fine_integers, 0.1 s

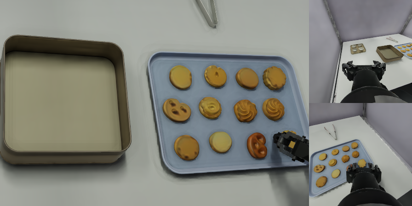R 356 -348 19, 50 -22 -84, -40 -91 -1, 59. L 299 362 173, 79 -17 -59, -23 -97 -3, 102. Camera 152 197 702, 35 -37 -86, -14 -93 34
35577,-34837,1925,28447,-6040,8457,5916,29900,36220,17256,27125,-3327,13891,10180

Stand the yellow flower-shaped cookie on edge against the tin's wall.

35570,-34737,1655,28469,-6006,8475,5825,29900,36220,17256,27125,-3327,13891,10180
